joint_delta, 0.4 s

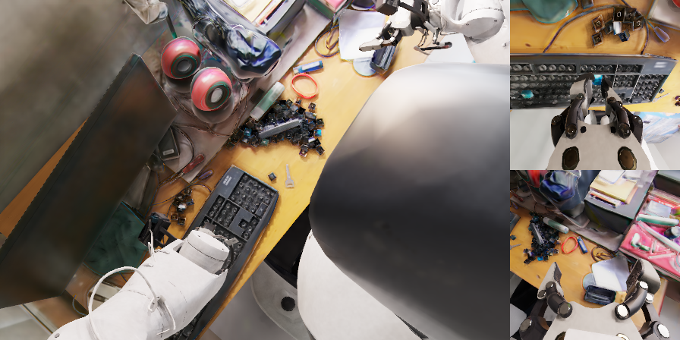R joints -130 -69 149 -121 -31 -50 48, 256 -455 167, 77 29 -57, 36 -93 1, 120. L joints -36 -78 68 -123 -95 16 16, 301 150 65, 20 -9 -98, 8 -99 11, 13. Camera 202 71 1008, 8 -13 -99, -83 -55 0

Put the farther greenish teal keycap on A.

L429500734474636350440494
